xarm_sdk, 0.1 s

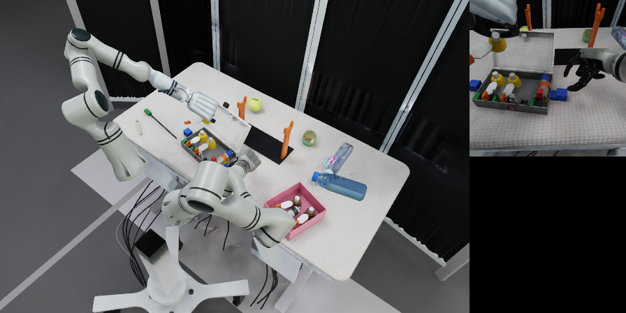R 344 -34 69, -10 82 -57, 99 4 -12, 51, tips -19 90 118, -33 133 136, -29 87 77, -41 86 60, -60 81 54. L 384 141 185, 15 26 -95, 16 -96 -23, 15, tips 15 96 107, 41 111 136, 36 84 80, 49 85 63, 64 81 53. Camera -328 -574 1150, 50 40 -77, 63 -78 0
right.set_servo_cartesian([344.4, -33.7, 68.6, -168.4, -54.8, 82.9])
right.set_gripper_position(418)
right.move_thumb(-18.8, 90.3, 118.2)
right.move_index(-32.8, 133.0, 136.3)
right.move_middle(-28.6, 86.9, 77.5)
right.move_ring(-40.9, 86.0, 60.1)
right.move_little(-59.9, 80.9, 54.4)
left.set_servo_cartesian([384.4, 140.5, 184.8, -166.2, -10.7, 7.0])
left.set_gripper_position(127)
left.move_thumb(14.9, 96.2, 106.9)
left.move_index(40.6, 110.5, 135.6)
left.move_middle(35.6, 84.3, 80.5)
left.move_ring(48.6, 85.3, 63.4)
left.move_little(64.2, 81.1, 53.3)

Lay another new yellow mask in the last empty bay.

right.set_servo_cartesian([342.4, -31.9, 47.1, -167.9, -54.8, 81.2])
right.set_gripper_position(471)
right.move_thumb(-18.8, 90.3, 118.1)
right.move_index(-32.8, 132.6, 136.2)
left.set_servo_cartesian([397.7, 134.1, 176.2, -169.5, -5.6, 14.0])
left.set_gripper_position(0)
left.move_thumb(15.0, 96.2, 107.0)
